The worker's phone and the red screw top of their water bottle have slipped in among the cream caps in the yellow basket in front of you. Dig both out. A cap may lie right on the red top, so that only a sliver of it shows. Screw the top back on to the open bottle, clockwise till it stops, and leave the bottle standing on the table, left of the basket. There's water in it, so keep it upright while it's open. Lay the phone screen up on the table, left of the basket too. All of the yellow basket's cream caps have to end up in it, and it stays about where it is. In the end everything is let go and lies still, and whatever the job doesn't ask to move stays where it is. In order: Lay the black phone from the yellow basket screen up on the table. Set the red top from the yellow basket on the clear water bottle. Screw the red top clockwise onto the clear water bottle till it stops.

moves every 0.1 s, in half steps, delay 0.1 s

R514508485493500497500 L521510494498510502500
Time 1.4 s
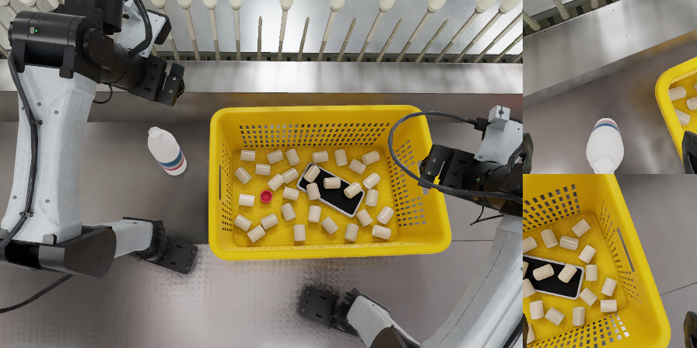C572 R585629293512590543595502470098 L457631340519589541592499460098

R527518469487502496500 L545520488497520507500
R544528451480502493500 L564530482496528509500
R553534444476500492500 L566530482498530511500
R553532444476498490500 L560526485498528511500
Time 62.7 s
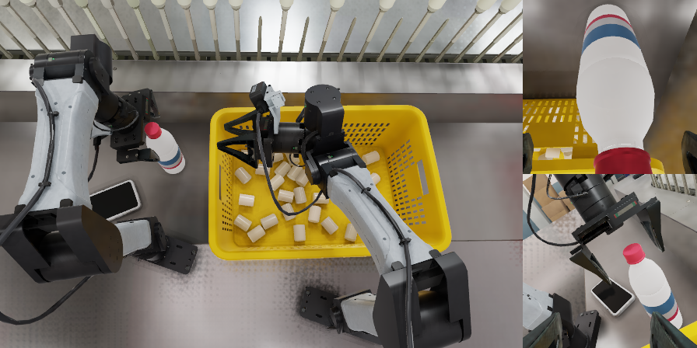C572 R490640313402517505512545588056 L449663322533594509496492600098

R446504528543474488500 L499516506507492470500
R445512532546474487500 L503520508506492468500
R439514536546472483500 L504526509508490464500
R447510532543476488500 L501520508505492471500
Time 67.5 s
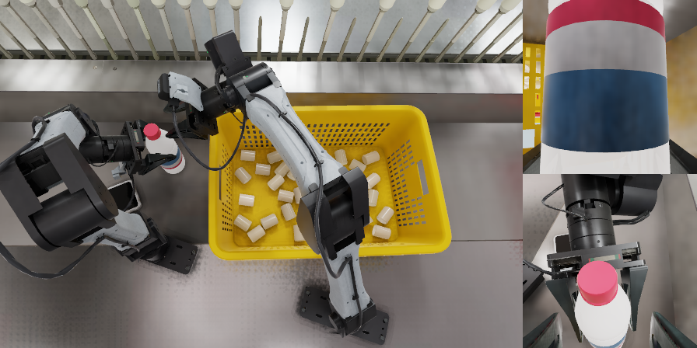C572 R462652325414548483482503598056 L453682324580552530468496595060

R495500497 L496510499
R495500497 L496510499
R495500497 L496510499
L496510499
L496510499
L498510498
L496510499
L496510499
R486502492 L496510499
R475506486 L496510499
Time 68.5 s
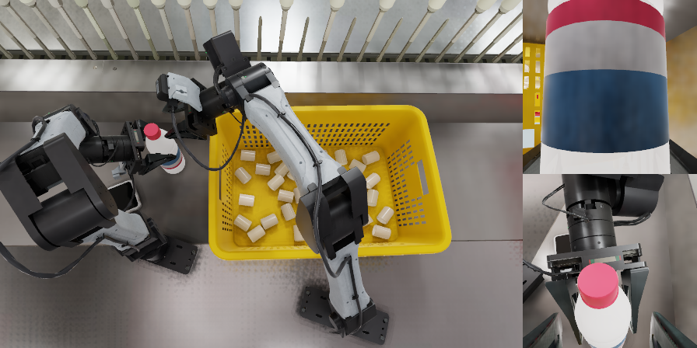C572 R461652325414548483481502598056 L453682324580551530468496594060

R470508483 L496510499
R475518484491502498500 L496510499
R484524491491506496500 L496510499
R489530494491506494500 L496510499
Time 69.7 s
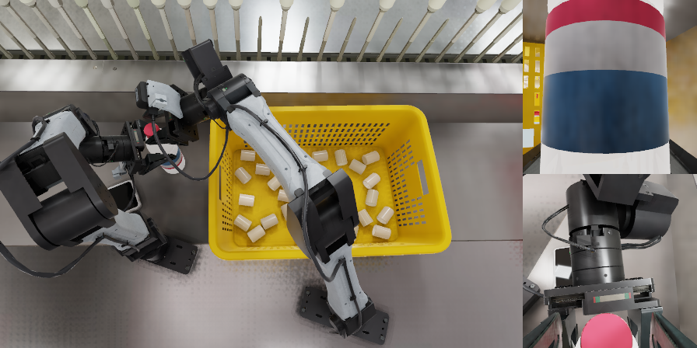C572 R452653322413545482479500598056 L453682324581551530467496594060

R506522499493506493500 L495510497
R506520499495506493500 L495510497
R506520499495506493500 L495510497
R506520499495506493500 L495510497
R506518499495506493500 L495510497
R506518501495506495500 L495510497
R504510501495504497500 L495510497
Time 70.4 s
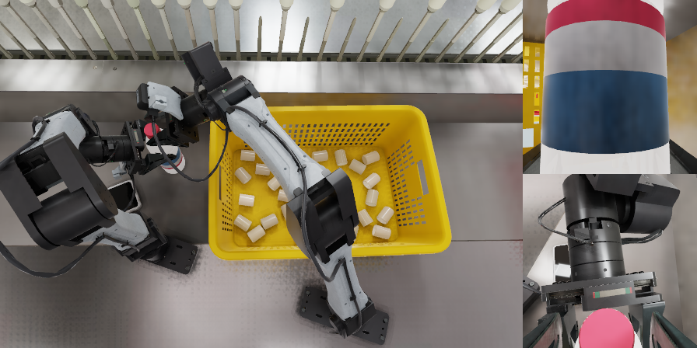C572 R452655322413547482480501598056 L453682324581551530467496594060

R504506499 L497510496
R504504499 L495510497
R504504499 L495510497
R504504499 L495510497
R504504499 L495510497
R504504499 L495510497
R504504499 L495510497
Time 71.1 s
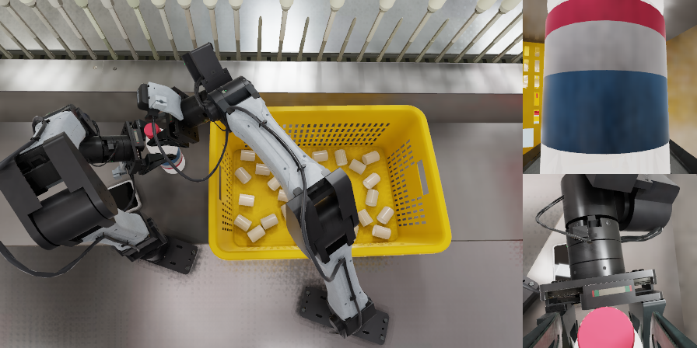C572 R452655322413546482481502598056 L453682324581551530467496594060

R504504499 L495510497
L495510497
L495510497
R502496502 L495510497
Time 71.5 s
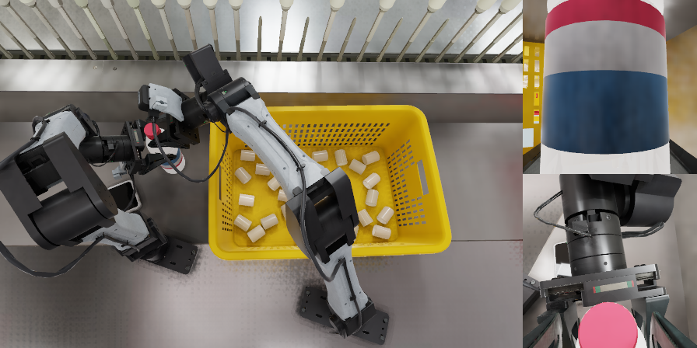C572 R452656322414547482481504598056 L453682324581551530467496594060

R502494500 L495510497
R502494500 L495510497
R502494502 L495510497
R502494502 L495510497
R502492502 L495510497
R502492502502500500494 L495510497
R500494500502500500494 L495510497
R500492502504500501487 L495510497
R500490502504500501487 L495510497
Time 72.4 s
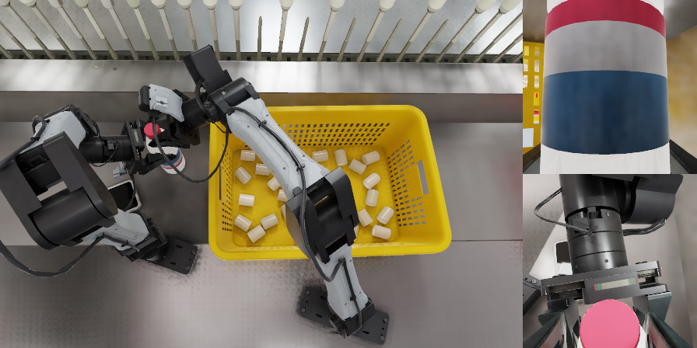C572 R452657322414548482482505598046 L453682324581551530467496594060

R500490502504500501487 L495510497
R500490502504500501487 L495510497
R500490500502500502487 L495510497
R500490498500498502487 L495510497
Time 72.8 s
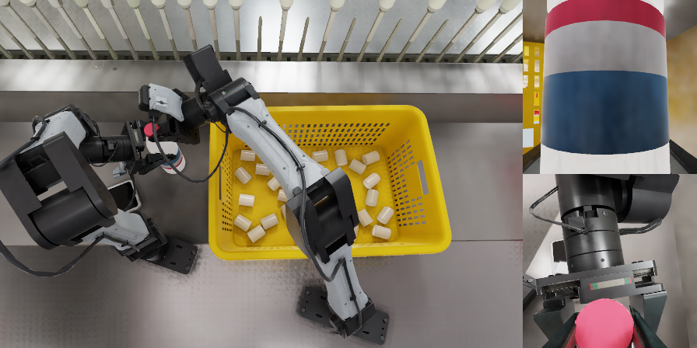C572 R452657322414548483482504598031 L453682324581551530467496594060

R500490498500498502487 L495510497
R500490498500498502494 L495510497
R500488498500498502494 L495510497
R500496500500506502494 L495510497
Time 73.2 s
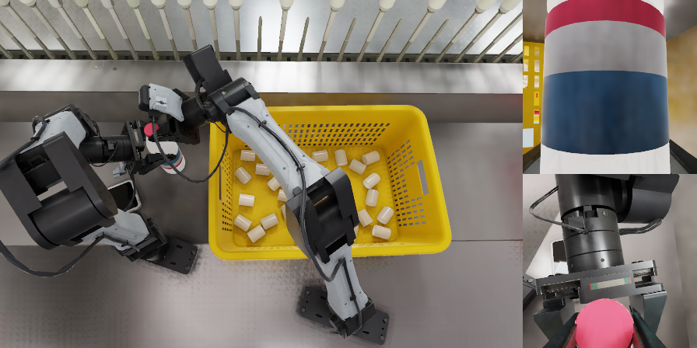C572 R452657322414548483482504598031 L453682324581551530467496594060

R500500502502514502504 L495510497
R504508499500522500500 L497510496497502505490
R504512501497526496500 L497510496497504505490
R504512501495536493500 L497510496497504505490
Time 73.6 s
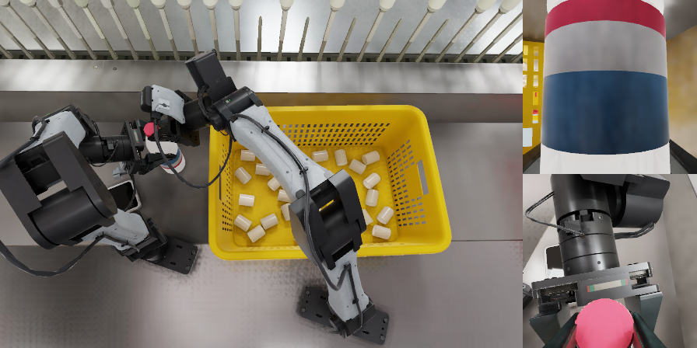C572 R452657322411545490489500599031 L453682325581550531467496594060

R504512501495544493500 L497510496497504507490
R504512501492552491500 L497510496497504507490
R505512503490556492500 L497510496497504507490
R505512505490558492500 L497510496497504505490
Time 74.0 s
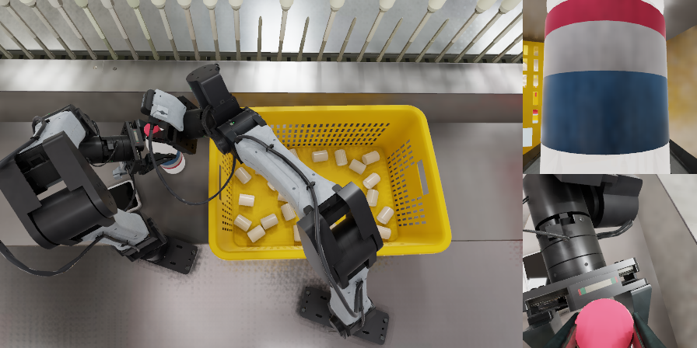C572 R452657322411545510511499599031 L453682325581550531467496594060

R507512505491558494500 L497510496497504505490
R507512507491558496500 L497510496499504504490
R507512507491558496500 L497510496497504507490
R507512507493558495500 L497510496497504507490
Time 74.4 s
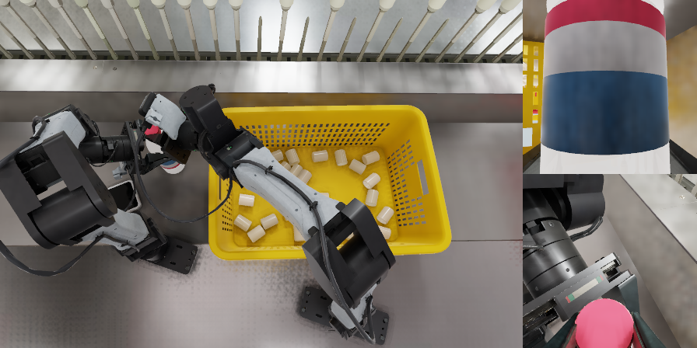C572 R451657322417546533537501593031 L453682325581550531467496594060

R509512506495558497500 L497510496497504507490
R509510506495558497500 L497510496497504505490
R511510506495556497500 L497510496497504505490
R511510506497556496500 L497510496497504507490
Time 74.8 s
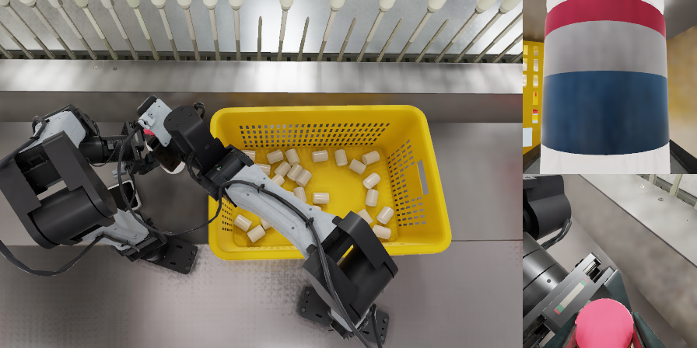C572 R450657322430547553561501579031 L453682325581550531466496594060

R513510506498556498500 L497508496499504506490
R513508506498558498500 L497508496499504506490
R513508506498558498500 L497508496499504506490
R510508508500542498500 L495510497497502507490
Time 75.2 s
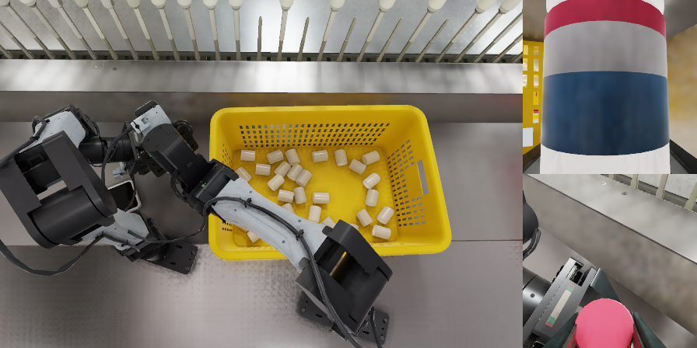C572 R449657321446547570579502561031 L453682324581550531467496594060

R507506507500526498500 L495510497497502507490
R507508505499514496500 L495508497497502507490
R505506505499510496500 L495508497497502507490
R503506506501508496500 L496508499497502507490
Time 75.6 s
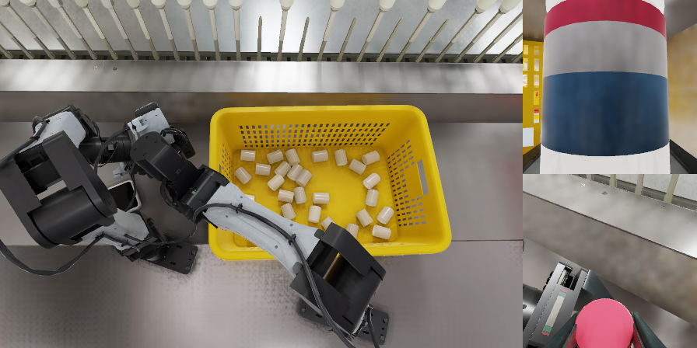C572 R449657322451547574584503554031 L453682324581550531467495594060

R503506506501506496500 L496508499497502507490
R505508505501506494500 L496508499497502507490
R505508505501506494500 L496508499497502507490
R505508505501506494500 L496508499495502507490
R505508503501506494532 L496510499495502507490
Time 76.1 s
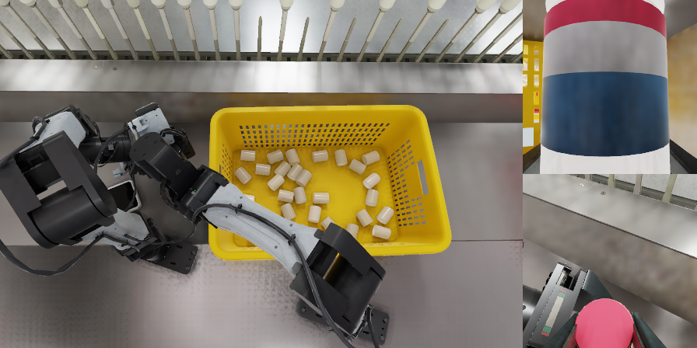C572 R449657322452547574585503553031 L453682324581550531467495594060

R503508504501504494532 L496510499497502507490
R501502506501504496517 L495508497497502507490
R501502508 L495508497497502507490
R499500508 L495508497497504507490
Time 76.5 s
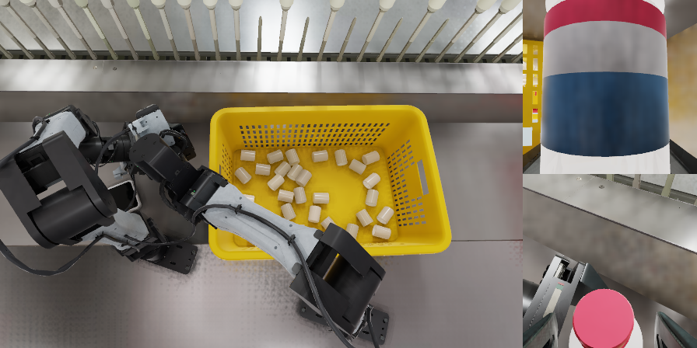C572 R450659321453549574585502553062 L453682325581549531467496594060

R499498508 L495510497497504507490
R498484509504488499500 L495510497497504507490
R497472507504472499500 L495508497497504507490
R494472503504458499500 L495510497497504507490
R496472503504450499500 L495510497497504507490
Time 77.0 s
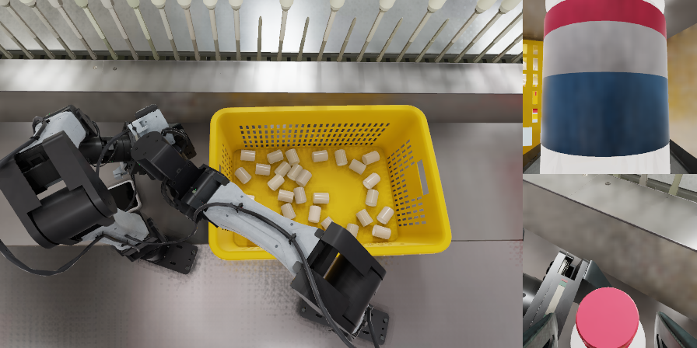C572 R450659322448550569580502560062 L453682325581549531467496594060

R495470497506446501500 L495508497497504507490
R492464489507442503500 L495508497497504507490
R491462485507440505500 L495510497497504507490
R491460485509438506500 L495510497497504507490
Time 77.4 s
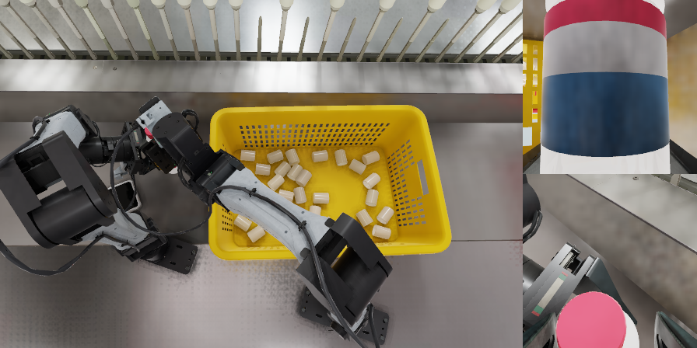C572 R451660323433552553564503577062 L453682325581549531467496594060

R491460485509438506500 L495510497497504507490
R489458486509438506500 L495510497497504507490
R484454489512438508500 L495510497497504507490
R480460493512438510500 L495508497497504507490
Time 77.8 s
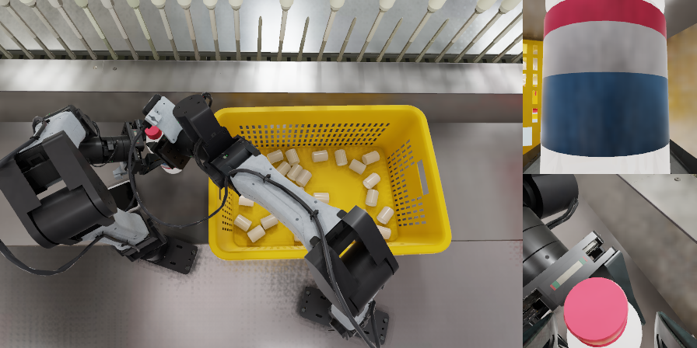C572 R453658321421552533541505591062 L453682325581549531467496594060

R483476495509438506500 L495508497497504507490
R487482494509438506500 L495510497497504507490
R487476496512438510500 L495510497497504507490
R489470496512438512500 L495510497497504507490
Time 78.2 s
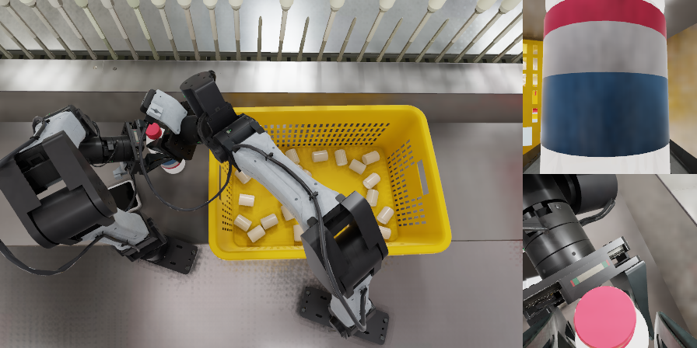C572 R453659321416553509515509598062 L453682325581549531467496594060

R489470496513438514500 L495508497497504507490
R489470498515438516500 L495510497497504507490
R490472502517454517500 L495510497497504507490
R491472506520470521500 L495508497497504507490
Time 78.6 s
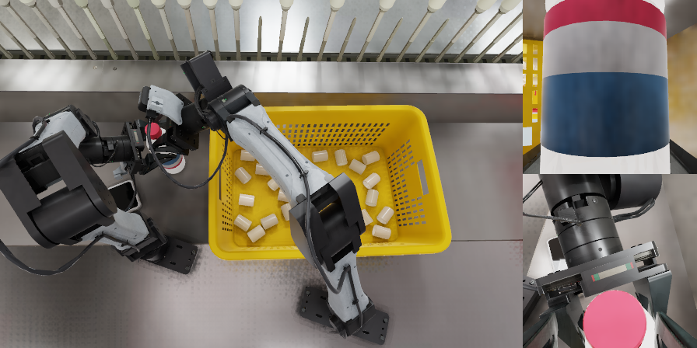C572 R453658321416552485489511599062 L453682325581549531467496594060

R494474503515482516500 L495510497497504507490
R497476505510490512500 L495510497497504507490
R499480508508492509500 L495508497497504507490
R499486508507494507500 L495508497497504507490
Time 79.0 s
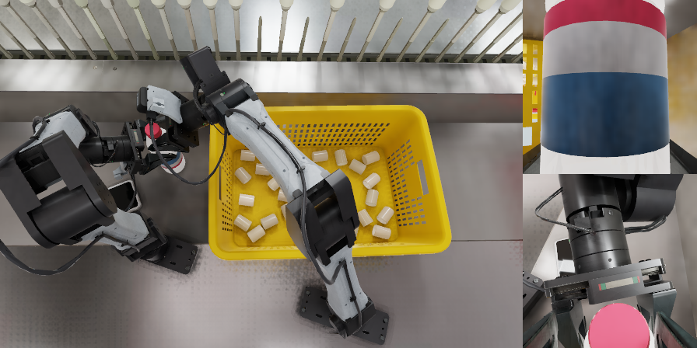C572 R452657321415550482483507598062 L453682325581549531467496594060

R500486510507496507500 L495510497497504507490
R500488510505496507500 L495510497497504507490
R500488510505496507500 L495508497497504507490
R500488510505496507500 L495508497497504507490
R500488510505496507500 L495510497497504507490
R500488510505496507500 L495510497497504507490
R500488510505496507500 L495510497497504507490
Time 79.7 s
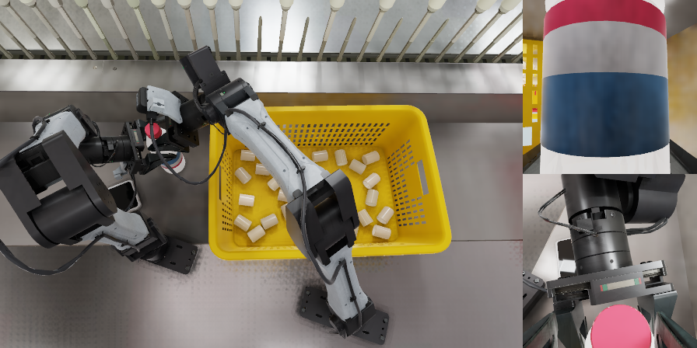C572 R452656321415549482482506598062 L453682325581549531467496594060

R500490510505498505500 L495508497497504507490
R499494506 L495508497497504507490
R499496504 L495510497497504507490
R498496502 L495510497497504507490
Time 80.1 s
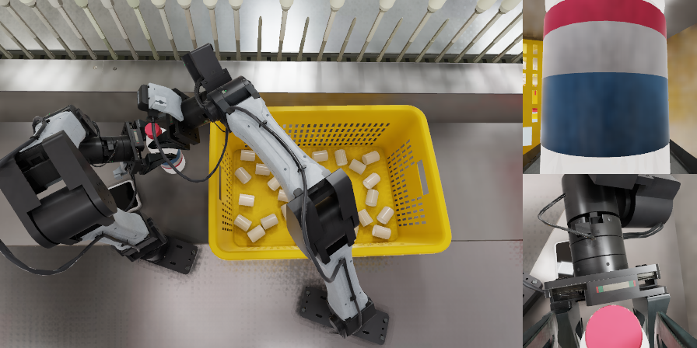C572 R452656322414548482482504598062 L453682325581549531467496594060

R498498502 L495510497497504507490
L495508497497504507490
L495508497497504507490
R498498502500500502494 L495508497497504507490
R498498502500500502494 L495510497497504507490
R500500500500500500487 L495510497497504507490
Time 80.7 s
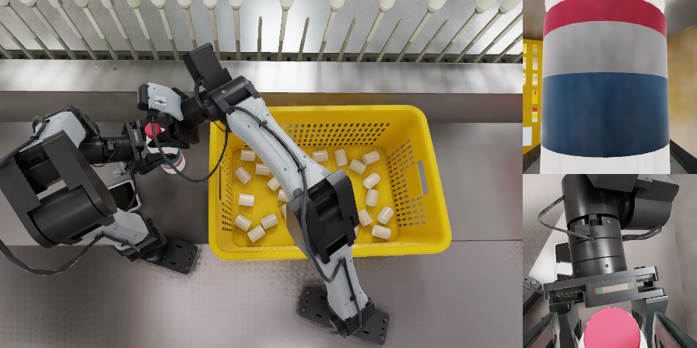C572 R452655322414547482481503598056 L453682325581549531467496594060

R500502500500500500487 L495508497497504507490
R500502502500500500487 L495508497497504507490
R500502500500500500487 L495510497497504507490
R500502500500500500487 L495508497497504507490
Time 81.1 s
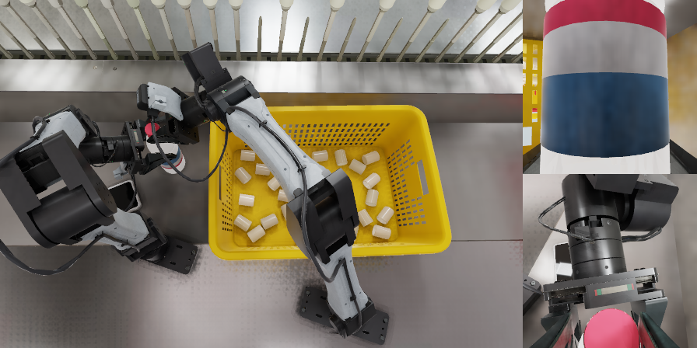C572 R452655322414547483481502598035 L453682325581549531467496594060

R500502498498500498487 L495508497497504507490
R499504494498500498487 L495510497497504507490
R499504494498500498487 L495510497497504507490
R499504494498500498494 L495508497497504507490
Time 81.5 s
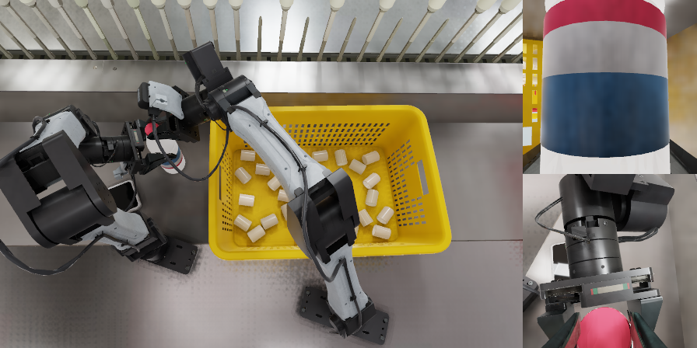C572 R452655323413547483482502598032 L453682325581549531467496594060

R499504494498500498494 L495510497497504507490
R499510496498506498494 L495508497497504507490
R502516498498512498504 L495508497497504507490
R504522499495518497500 L495508495498504509490
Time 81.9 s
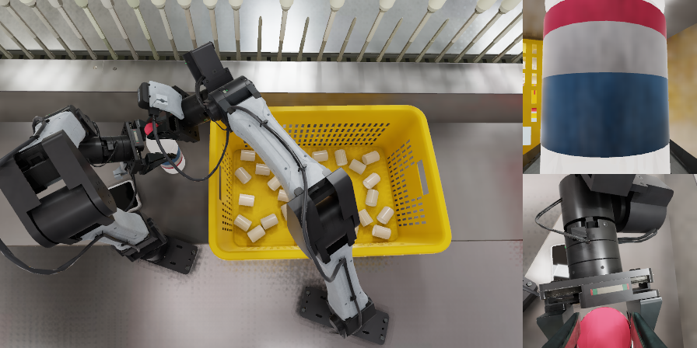C572 R452655323412544483482501598032 L453682325581549532466497594060

R509528502494524491500 L495510495498504509490
R509532502494526489500 L497510494498506509490
R509532504496538487500 L497510494498506509490
R509532504493550485500 L497510494498506509490
